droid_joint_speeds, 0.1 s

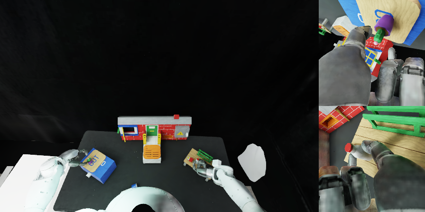R joints 8 -75 64 96 112 -44 -22, 438 -322 122, 93 22 -28, 26 -96 13, 20, tips -49 -78 197, -48 -106 197, -26 -72 102, -8 -80 92, 10 -88 83. L joints -13 -63 108 92 -104 22 17, 407 434 158, 14 -48 -86, 96 28 0, 49, tips -49 69 195, -49 128 195, -23 77 100, -6 82 91, 13 89 80. Camera -47 -36 1183, 68 -1 -73, 2 -100 3

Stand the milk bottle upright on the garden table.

[0.06, 0.17, -0.08, -0.25, -0.18, -0.09, -0.30, 0.95, 0.000, 0.000, 0.000, 0.000, 0.000, 0.000, 0.000, 0.000, 0.000, 0.000, 0.000, 0.000, 0.000, 0.000, 0.000, 0.00, 0.00, 0.00, 0.00, 0.00, 0.00, 0.00, 0.51, 0.000, 0.000, 0.000, 0.000, 0.000, 0.000, 0.000, 0.000, 0.000, 0.000, 0.000, 0.000, 0.000, 0.000, 0.000]
